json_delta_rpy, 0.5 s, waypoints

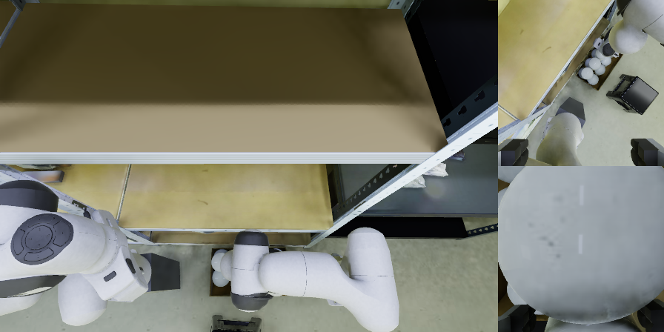R 76 -160 -319, 9 -37 -93, 99 9 6, 78. L 33 224 442, 2 -2 -100, -81 -59 0, 78. Camera -23 -48 1092, 41 0 -91, 2 -100 1

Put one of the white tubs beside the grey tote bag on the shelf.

{"right": {"position": {"x": 6.2, "y": -7.9, "z": -12.4}, "rotation": {"roll": 0.1, "pitch": -0.6, "yaw": -0.7}}, "left": {"position": {"x": 0.0, "y": 0.0, "z": -0.3}, "rotation": {"roll": 0.1, "pitch": -0.1, "yaw": 0.0}}}
